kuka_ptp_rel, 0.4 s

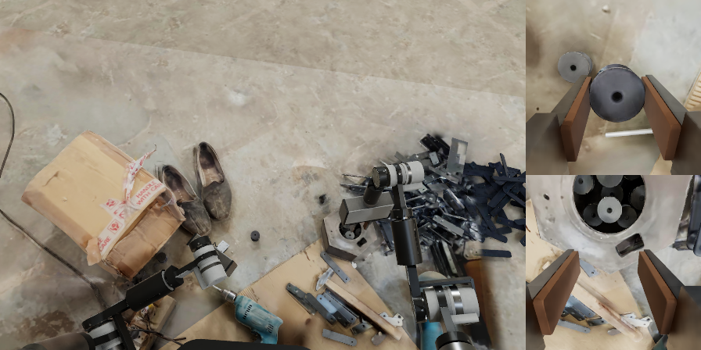R joints 149 -87 -107 -56 17 118 -1, 563 -305 177, -10 -2 -100, 24 -97 0, 37. L joints -107 -100 148 -91 -6 101 -27, 447 123 91, 12 -8 -99, -54 -84 0, 30. Camera 79 -25 1445, 45 2 -89, 7 -100 1

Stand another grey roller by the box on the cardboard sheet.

R: GRIP(37.0)
L: PTP_REL {A1 -9.18, A2 -11.72, A3 0.50, A4 25.00, A5 -2.90, A6 -11.39, A7 5.20}
L: GRIP(18.8)
